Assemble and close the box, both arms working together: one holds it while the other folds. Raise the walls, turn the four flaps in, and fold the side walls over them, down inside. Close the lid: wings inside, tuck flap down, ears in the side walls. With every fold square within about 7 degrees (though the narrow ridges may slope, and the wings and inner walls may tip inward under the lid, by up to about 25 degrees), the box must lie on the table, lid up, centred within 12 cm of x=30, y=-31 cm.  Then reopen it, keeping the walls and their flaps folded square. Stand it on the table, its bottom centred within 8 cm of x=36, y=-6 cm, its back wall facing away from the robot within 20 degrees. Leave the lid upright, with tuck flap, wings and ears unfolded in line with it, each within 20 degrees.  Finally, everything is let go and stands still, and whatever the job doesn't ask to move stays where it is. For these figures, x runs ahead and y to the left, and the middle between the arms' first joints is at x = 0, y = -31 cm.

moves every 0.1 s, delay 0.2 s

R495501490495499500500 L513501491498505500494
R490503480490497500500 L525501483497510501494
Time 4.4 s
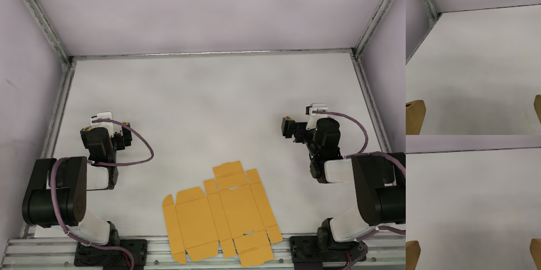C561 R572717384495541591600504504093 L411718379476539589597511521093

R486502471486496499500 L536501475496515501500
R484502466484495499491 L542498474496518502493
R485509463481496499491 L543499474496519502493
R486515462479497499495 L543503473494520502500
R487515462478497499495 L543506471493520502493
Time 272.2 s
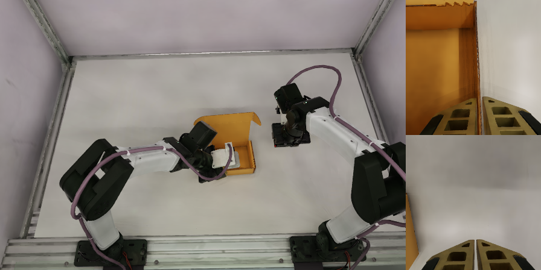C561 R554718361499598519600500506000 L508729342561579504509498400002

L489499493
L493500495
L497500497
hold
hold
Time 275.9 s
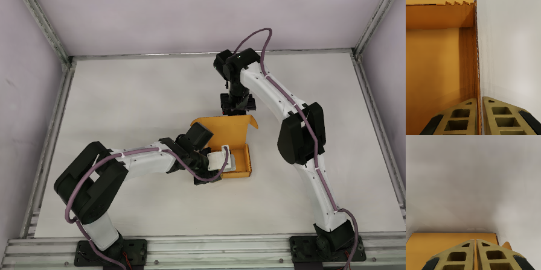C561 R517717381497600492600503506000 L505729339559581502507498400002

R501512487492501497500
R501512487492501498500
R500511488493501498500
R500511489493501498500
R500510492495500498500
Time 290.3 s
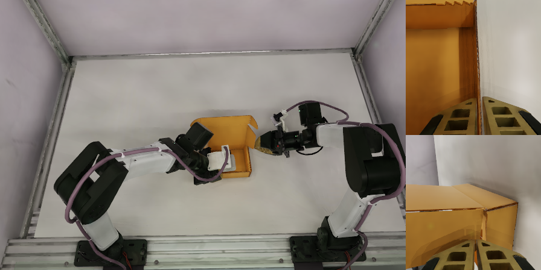C561 R531721360409540507541591502000 L505729339559581502507498400002

R487492504503500502500
R488494502503499501500
R489497501
R490499500
R490500500
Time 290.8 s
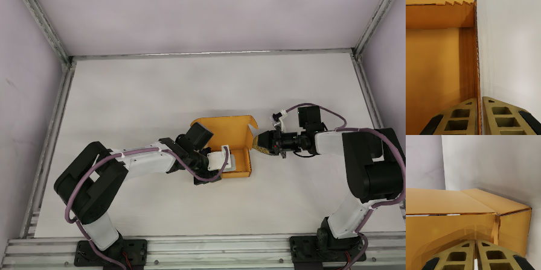C561 R529719360408536511537593502000 L505729339559581502507498400002

R491500501
R493500502
R495501502
R496501502
R497502502
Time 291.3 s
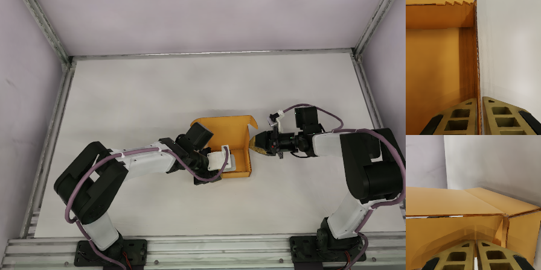C561 R526718360407535511536593502000 L505729339559581502507498400002

R497502502
R499502502
R500501502
hold
hold
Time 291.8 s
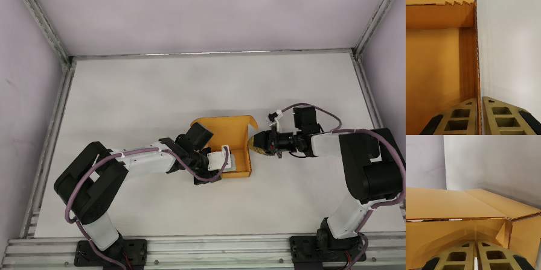C561 R525718360407536511537593504000 L505729339559581502507498400002

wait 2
R498499499
R496499498500499500500
R495499498
R495499499
R497499500
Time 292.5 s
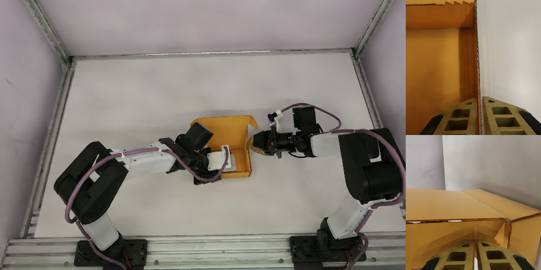C561 R525719360408537511537593504000 L505729339559581502507498400002

hold
R507497500501500499500
R515496499501500497500
R520494497500500494500
R522494497499500493500
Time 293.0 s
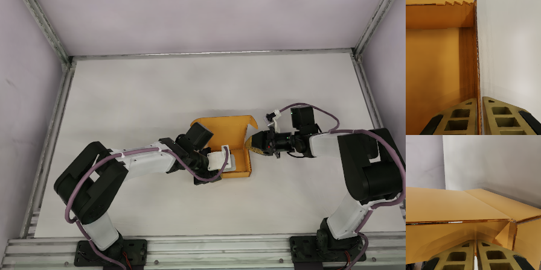C561 R524718359408537510538593505000 L505729339559581502507498400002

R520495497499500493500
R517498495498499494500
R515500494497500494500
R514499495497500495500
R513497496498500495500
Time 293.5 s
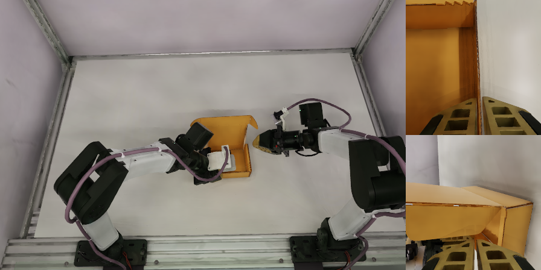C561 R530716359410543512544590506000 L505729339559581502507498400002

R513496498498500495500
R511496498498500496500
R509497498498500497500
R506498498
R505498499
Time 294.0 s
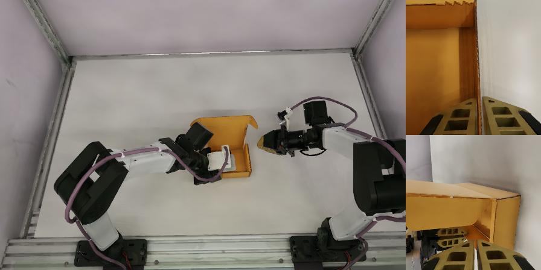C561 R534715358413548512548587506000 L505729339559581502507498400002

R505497500
R504497501
R503497501
R502499500
hold
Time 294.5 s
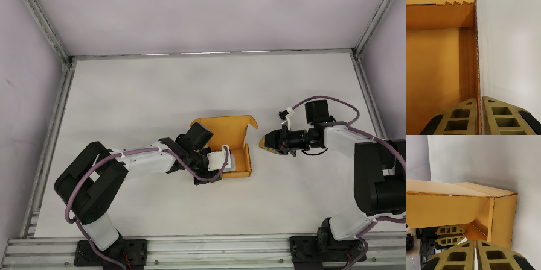C561 R535715358413549511550587506000 L505729339559581502507498400002

hold
hold
hold
hold
R502499502502497500514 L495499507
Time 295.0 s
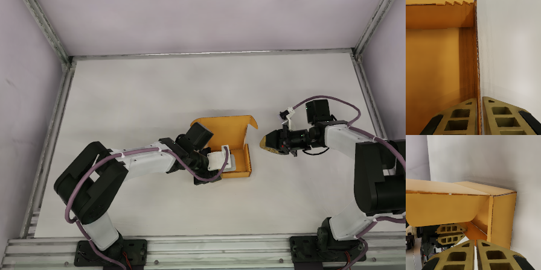C561 R535715358414549511550587505000 L505729339559581502507498400002

R504498503504494498507 L490499513
R505496506508487496508 L481499524
R505499505510482493500 L475499531500502500500
R504503505513474490519 L474500531499504500500
R504505502515469487515 L474505527497506501500
R502504502518465485523 L479508515495507502500
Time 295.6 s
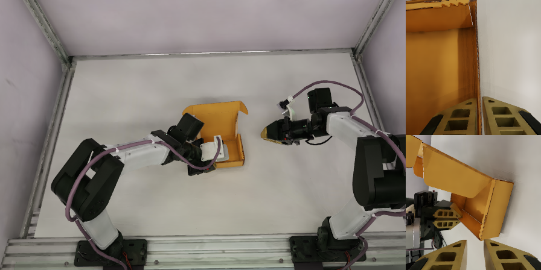C561 R536710363414550509551583520013 L500727347559580507511501401002

R500504499519462483515 L484509507495507501500
R498505496519460482523 L492508497495506501514
R495506496518459481516 L496508493496505501511
R495507496517459481523 L499507492497504501518
R496508498517459480515 L499506492498503500511
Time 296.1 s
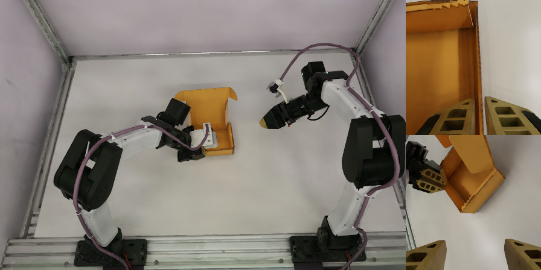C561 R537704372425566496547556568052 L492727358559581507509503400010

R495508499517460480522 L497499491498503500509
R495509500516461480515 L495491491497503500500
R495511498512467482516 L492481489497503500500
R496514497508472484509 L490470489497502500500
R499518493502482488505 L492470493
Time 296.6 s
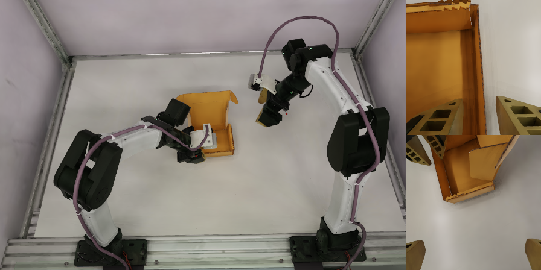C561 R533698378445583492515519597086 L492727357558581506507503400026

R501519492497489492500 L496477495
R502520491494495494500 L497490493498502499500
R500519492493497495500 L497497492496502500500
R499518493493498496500 L497496492497502499500
R499518493493499497500 L498496493497502499500
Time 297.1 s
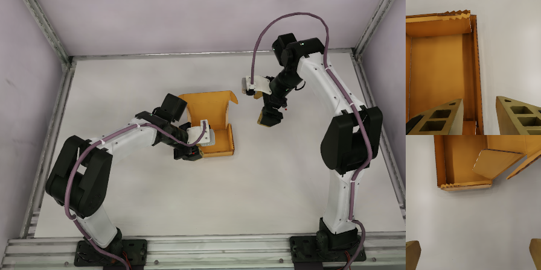C561 R533698379455589492498508600092 L490720357558581507507504400026

R498515494494499497500 L499495495
R498509495496499498500 L500495497
R499505495497500499500 L501495499
R500502497 L501496501
L501497502
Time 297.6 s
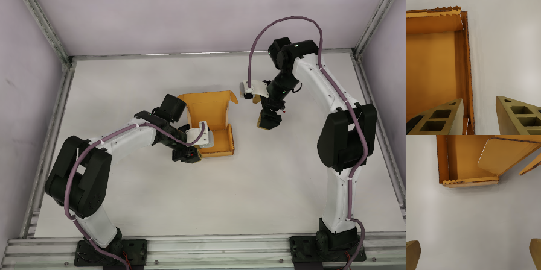C561 R532702377458590487497513599092 L489720355558581503506500400026

hold
hold
hold
hold
hold
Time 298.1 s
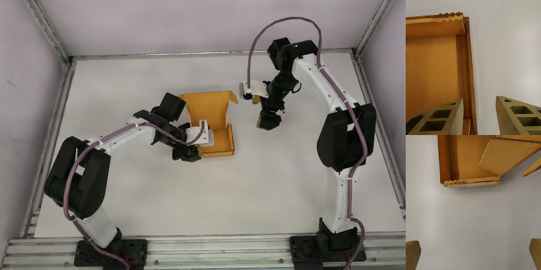C561 R532702377458590486497513599092 L490719355559581504505501400026

hold
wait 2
L508506503499498505500
L516510506499496510500
L514511506499496510500
L513524502497496514500
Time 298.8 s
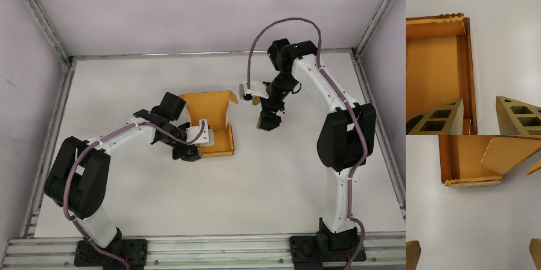C561 R532703377458590486497514599092 L490718356559581505506502400026

L507532500495496516500
L506534501496496517500
L504532500497496514495
L500529499497496512495
L498528500498497510494
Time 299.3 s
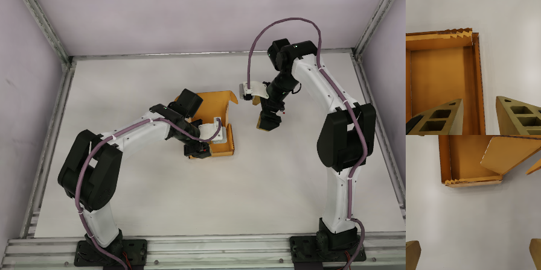C561 R532703377458590486497514599092 L497720358551586505506502400025

L498525501498497508500
L498522500498498507494
L499520500499498506494
L499519501497498505494
L499519502495498505495
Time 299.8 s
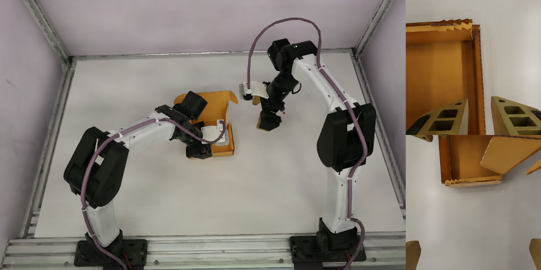C561 R532703377458590486497514599092 L497723358547588505508501400016

L499519503492499505495
L498518503489499505495
L498518499488499504495
L496519496487499503500
L495519493489500503500
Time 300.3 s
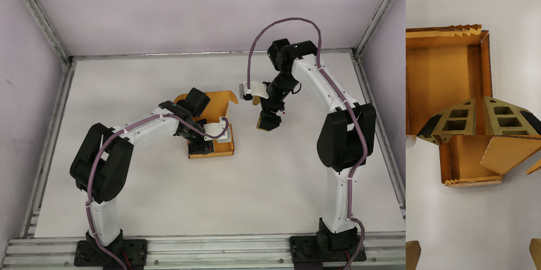C561 R532703377458590486497514599092 L498723361546589503508499400002

L496518492491500503500
L497517493494501503500
L498516494495501503500
L498516495495501503500
L498514496496500503500
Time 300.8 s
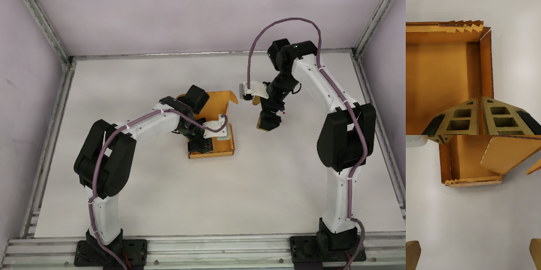C561 R532703377458590486497514599092 L498724361545589497509493401000

L499509497
L500503498
L500502499
L500502499
L500502499
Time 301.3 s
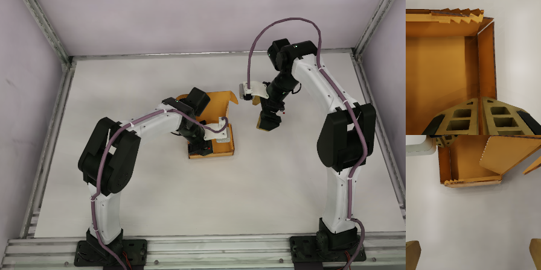C561 R532703377458590486497514599092 L497728360544590494508489401000

L500502499
L499502499
L499502499
hold
hold
L499502500
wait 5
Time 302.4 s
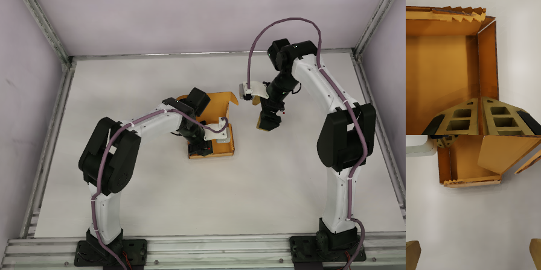C561 R532703377458590486497514599092 L497728360543590494508489401000

L496492500502500500500
L493484500504500500500
L493477498507500500500
L492470496510500501500
L494470494511500501507
L498472496512500500507
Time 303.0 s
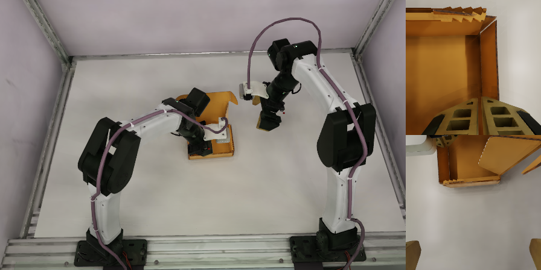C561 R532703377458590486497514599092 L496728359543590494509490401000

L502481496510500499529
L504487496508500499527
L504487500507500498515
L505484505508499497500
L505482506508500497500
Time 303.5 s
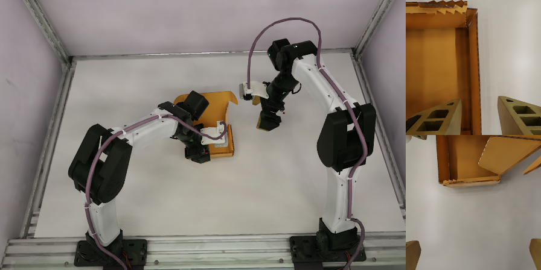C561 R532703377458590486497514599092 L494725356540592498509494401029

L505482506508500497500
L505482505508500497500
L505482505508500497500
L504484504507500497500
L503489504504500498500
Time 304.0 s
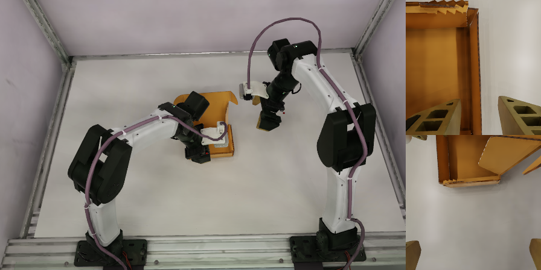C561 R532703377458590486497514599092 L495724356540592500509496400030

L501497502
hold
hold
L505507499500500503500
L509512497499500506500
L510513497499500507500
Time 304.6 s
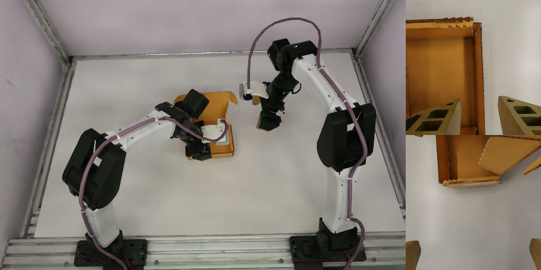C561 R532703377458590486497514599092 L496720357542591505509501400030

L509516500498500508500
L505518504498499508500
L503518504497498508500
L502517502497499508500
L501517501497499506495
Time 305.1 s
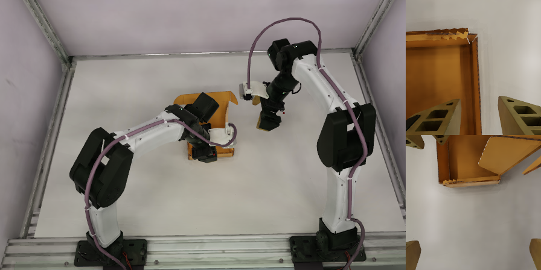C561 R532703377458590486497514599092 L499723356537593506508503400030

L499517501497499505495
L498518500497499504494
L497517499496500504500
L498515499496500504500
L498514499496500503500
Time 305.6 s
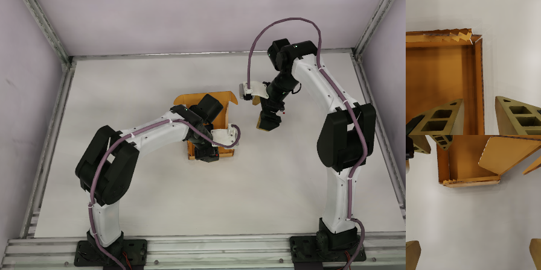C561 R532703377458590486497514599092 L500725357534594507509504400024

L498513499497500503500
L498512499497500503500
L498512499497500503500
L498510499497500503500
L499506500
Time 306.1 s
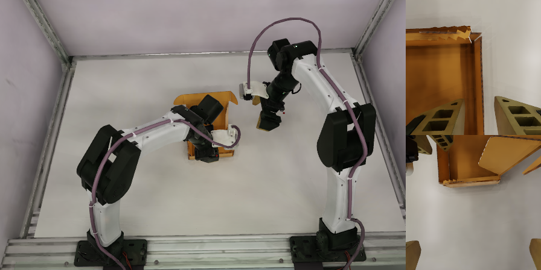C561 R532703377458590486497514599092 L500727357533594505509503400023

hold
L501497501
hold
hold
L498500499
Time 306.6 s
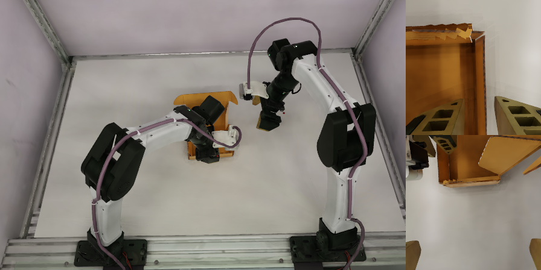C561 R532703377458590486497514599092 L500729357532595504509502400023

L499500499
hold
hold
hold
L500500500500500499495
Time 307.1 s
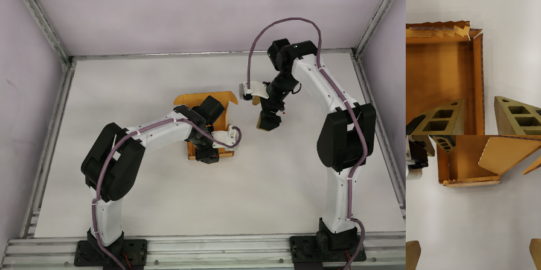C561 R532703377458590486497514599092 L500729357531595504509501400023

L499500499500500499495
L499500499500500499494
L499500500500500499494
L499500501497500499494
L499500502494500499495
L500500502491501499495
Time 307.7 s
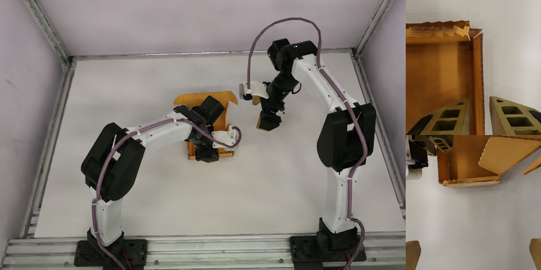C561 R532703377458590486497514599092 L500729357531595504509501400013

L500501501489501498495
L498502498490501498495
L497502495492501498500
L498502494494502498500
L499503494495502498500
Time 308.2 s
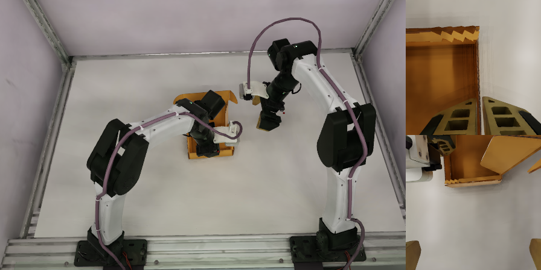C561 R532703377458590486497514599092 L500728359531595499510496401002

L499503494495502498500
L499503495495501498500
L499502495496501499500
L500502496497501499500
L500503496
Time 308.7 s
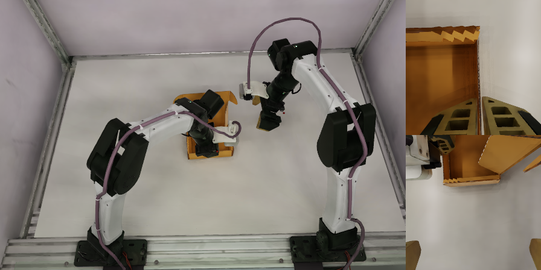C561 R532703377458590486497514599092 L500728358532595496508493401001

L500502497
L500502497
L500502497
L500502497
L500502497
L500502497
L500502497
L500502497
L500502498
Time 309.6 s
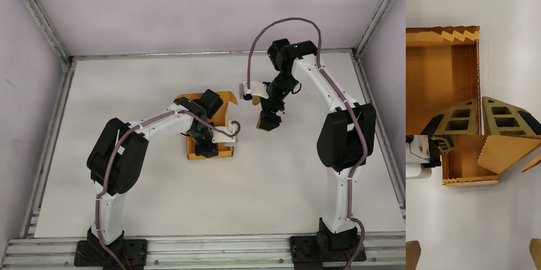C561 R532703377458590486497514599092 L500728358532594495508492401001

L500502498
L500502498
L500502498
L499502498
L499502499
L499502499
L499502499
L499502499
L499501499499499501506
L498500499499499501506
L498499499502499501508
L498497502505499501506
L499495504509499501509
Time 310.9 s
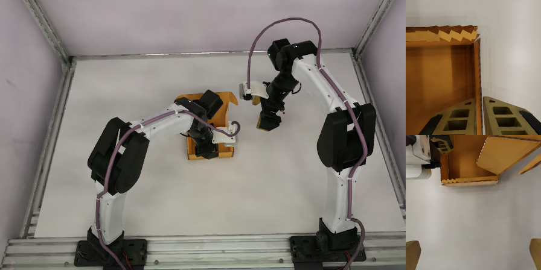C561 R532703377458590486497514599092 L500729357533594493507490401003

L503489510513499500506
L505486512516500499507
L507480517519500498500
L508476521519499498500
L508475523518499498500
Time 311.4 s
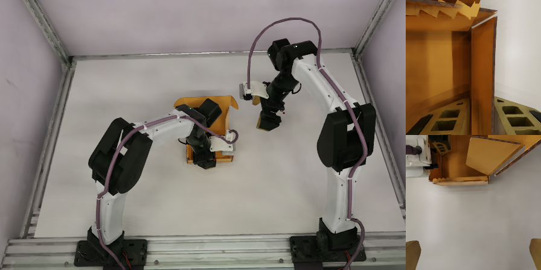C561 R532703377458590486497514599092 L498735352529595488508485401016

L508475523517499497500
L507474522516499497500
L507475522516499497500
L506476520515499498500
L504480516512499498500
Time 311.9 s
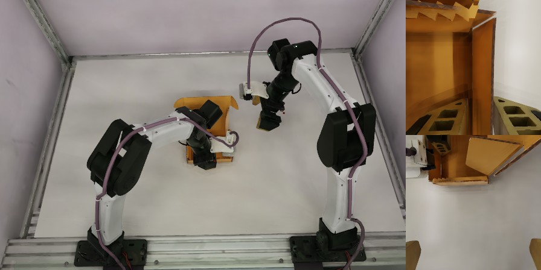C561 R532703377458590486497514599092 L498734353529595492508489401017

L502487510507499499500
L500496505
L499501502
hold
hold
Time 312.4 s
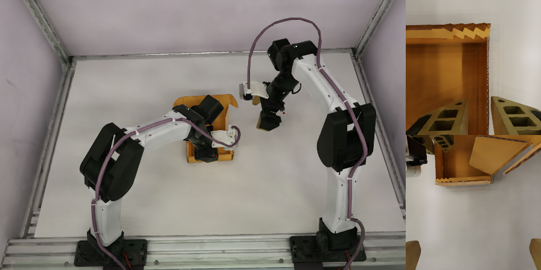C561 R532703377458590486497514599092 L499728357531595504509501400017

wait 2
L500500499
L500499498
L500497498
L500496497
L500494496
L500492496
L500492496
L501492497
L501492497
L501492497
L501492497
L501492497
L501492497
L501494498
L501496499
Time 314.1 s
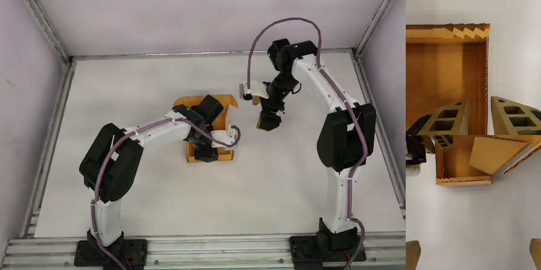C561 R532703377458590486497514599092 L499728357531595504509501400017

hold
hold
hold
hold
hold
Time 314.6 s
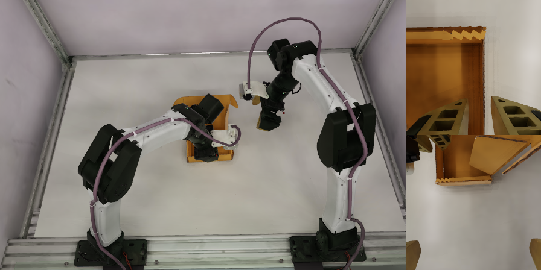C561 R532703377458590486497514599093 L499726356531595504509501400017

L498491499500502500500
L496483498500504500500
L488474494500504497505
L480469490500503494505
R496500504496500500500 L463473483499503488505
R493500508492500500500 L446483478498503483500
R485501508492500500500 L444497478488489484500
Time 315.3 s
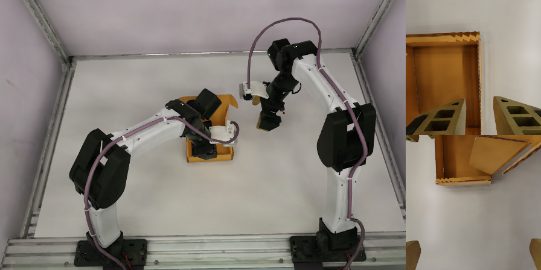C561 R532702377458590486497514599093 L498716355535593506507504400022

R480512500489500499500 L457502482480477485500
R473520489487500498500 L470503484473468485500
R467517488488500498500 L471507480466462485500
R464514491490501499500 L470507480463458485500
R464514493491502498500 L471506480462456485500
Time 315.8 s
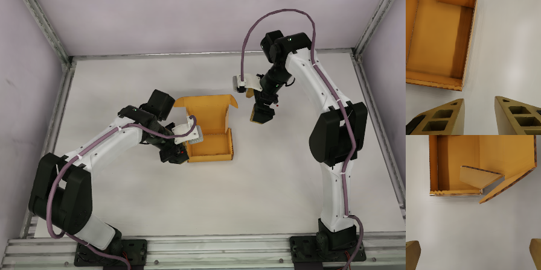C561 R526699380457589487496512599093 L477712349549587503530486406023

R467515494491502498500 L476507481463457486500
R468516494491503498500 L479508482463458486500
R472517494491503497500 L484509484464459486500
R475517493491503497500 L486510486464459486500
R482517493491502497500 L490510489468463486500
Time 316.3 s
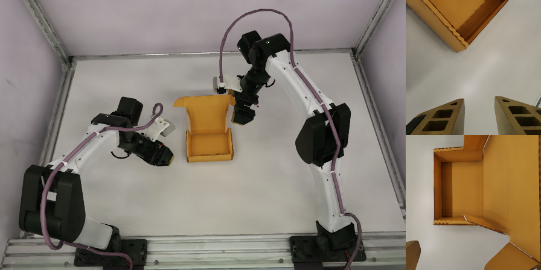C561 R512698379456589486494513599093 L465713346561579502568449447023

R488518492491502497500 L493510493471466487500
R494518493491502497500 L498507496480476490500
R497518495492502497500 L501505499489486492500
R497518495492501497500 L502503500495493494500
R497518495492501497500 L501503499497496495500
